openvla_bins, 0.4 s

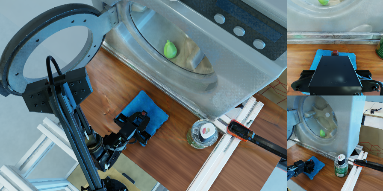R -7 61 747, 56 -59 58, 79 58 -17, 15. Camera 770, 0 -27 -96

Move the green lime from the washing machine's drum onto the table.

128 128 129 128 128 128 214
